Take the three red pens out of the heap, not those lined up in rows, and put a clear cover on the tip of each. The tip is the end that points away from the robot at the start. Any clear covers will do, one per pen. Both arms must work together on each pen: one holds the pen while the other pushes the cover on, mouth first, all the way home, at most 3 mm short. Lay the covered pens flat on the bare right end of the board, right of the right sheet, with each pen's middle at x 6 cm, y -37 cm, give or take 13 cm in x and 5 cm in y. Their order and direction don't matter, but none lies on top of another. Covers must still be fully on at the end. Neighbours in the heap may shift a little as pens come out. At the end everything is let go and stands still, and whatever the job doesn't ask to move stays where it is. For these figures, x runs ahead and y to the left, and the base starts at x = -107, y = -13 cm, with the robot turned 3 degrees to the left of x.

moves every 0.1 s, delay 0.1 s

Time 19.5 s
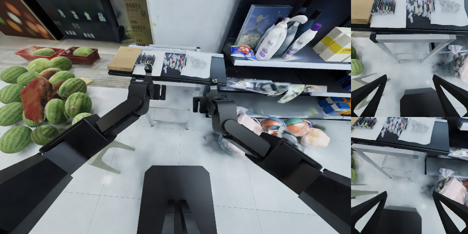C561 R538604328493571570600501509099e601589258 L473605343505576564600500492099e413582268

B520503500
B520503500
B520503500
B520503500
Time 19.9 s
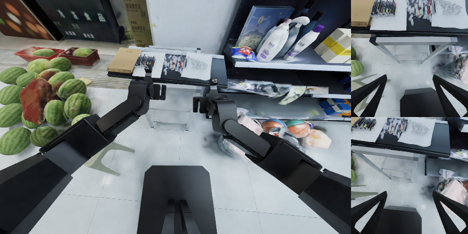C561 R537604325494571570600501508099e600589255 L473604341506576564600500491099e411582267

B520503500
B520503500
B520503500
B520503500
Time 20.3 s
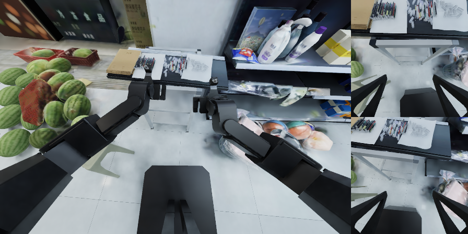C561 R535604333494571570600501508099e598589263 L470604348506576564600500491099e409582274

B520503500
B520503500
B520503500
B520503500
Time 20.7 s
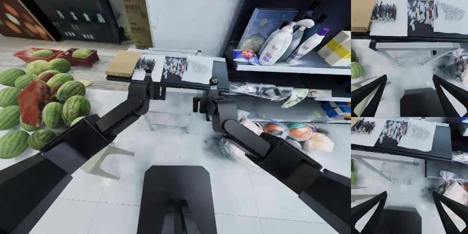C561 R536604325495571570600501507099e598589254 L471604341506576564600500490099e410582267

B520503500
B520504500
B520504500
B520504500
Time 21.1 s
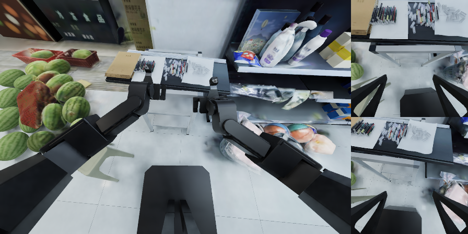C561 R539605330494571570600501508099e602590259 L475606345506576564600500491099e414583271

B520503500
B520503500
B520503500
B520503500
